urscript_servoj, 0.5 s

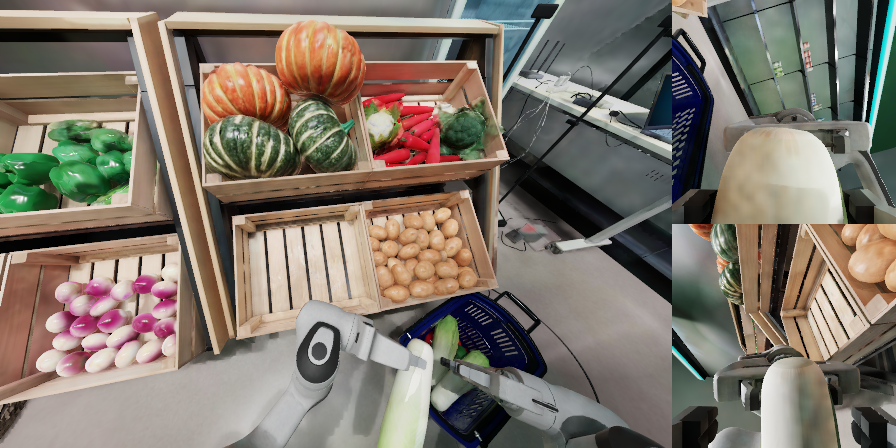R joints 11 -8 -20 -111 83 79 16, 500 -116 626, -7 100 -3, 24 -1 -97, 77. L joints -9 -16 -3 -122 -94 107 78, 480 -36 611, 9 -99 -4, -27 -6 96, 69. Camera 357 120 1160, 58 25 -78, 43 -90 2
servoj([0.2000, -0.1343, -0.3534, -1.9453, 1.4450, 1.3813, 0.2834]) # right
rq_move(4) # right
servoj([-0.1565, -0.2739, -0.0592, -2.1306, -1.6361, 1.8747, 1.3547]) # left
rq_move(28) # left

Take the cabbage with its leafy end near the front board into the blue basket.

servoj([0.2006, -0.1259, -0.3513, -1.9396, 1.4768, 1.3885, 0.2532]) # right
rq_move(0) # right
servoj([-0.1662, -0.2656, -0.0540, -2.1104, -1.6588, 1.8299, 1.3485]) # left
rq_move(163) # left
